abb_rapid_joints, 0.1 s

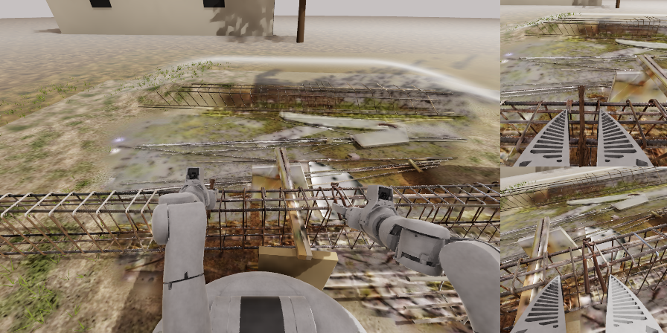R joints -71 -16 14 -140 56 -63 -38, 501 -311 433, 77 -8 -63, -19 -98 -10, 82. L joints 59 -24 6 -131 45 67 -23, 571 183 443, 79 3 -61, 4 -100 0, 52. Base. Camera 42 23 978, 79 0 -62, 0 -100 0
T_ROB_R: MoveAbsJ [-71.3,-16.2,13.8,-139.6,55.9,-63.3,-38.4], vmax, fine, tool0;
T_ROB_R: g_MoveTo 81.5;
T_ROB_L: MoveAbsJ [59.0,-24.2,6.4,-130.7,45.3,66.6,-23.3], vmax, fine, tool0;
T_ROB_L: g_MoveTo 51.8;
Set_base [0.0,0.0,0.0];

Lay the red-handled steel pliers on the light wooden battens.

T_ROB_R: MoveAbsJ [-65.5,-20.4,9.9,-132.8,52.4,-62.1,-36.3], vmax, fine, tool0;
T_ROB_R: g_MoveTo 72.8;
T_ROB_L: MoveAbsJ [71.1,-24.3,10.1,-140.2,43.0,59.2,-21.2], vmax, fine, tool0;
T_ROB_L: g_MoveTo 72.4;
